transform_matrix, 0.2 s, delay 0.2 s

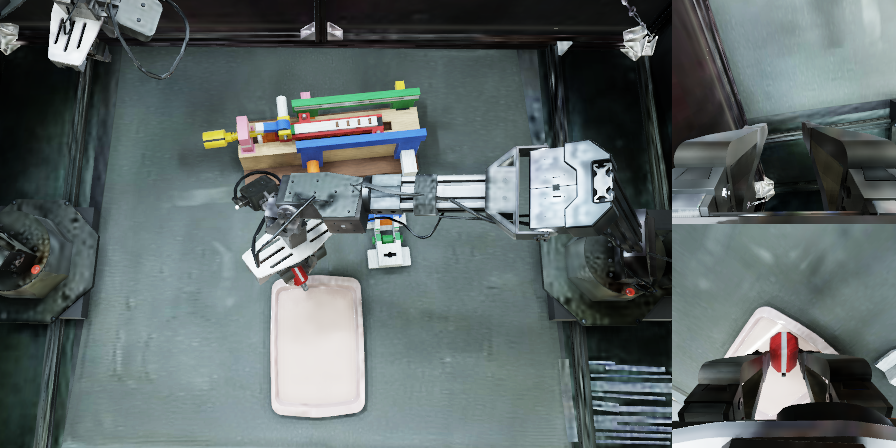R -26 32 78, -26 2 -97, 58 -79 -18, 23. L 283 306 229, 9 -6 -99, -97 21 -10, 29. Camera -180 -17 993, 25 -1 -97, 1 -100 1
right matrix: 0.771 0.581 -0.261 -0.026 0.606 -0.795 0.024 0.032 -0.193 -0.176 -0.965 0.078; gripper: 0.023
left matrix: -0.210 -0.974 0.088 0.283 -0.977 0.205 -0.056 0.306 0.036 -0.098 -0.995 0.229; gripper: 0.029

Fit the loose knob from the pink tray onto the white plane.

right matrix: 0.754 0.635 -0.165 0.001 0.656 -0.737 0.164 0.020 -0.017 -0.232 -0.973 0.109; gripper: 0.000
left matrix: -0.211 -0.974 0.089 0.283 -0.977 0.206 -0.057 0.306 0.037 -0.099 -0.994 0.229; gripper: 0.030
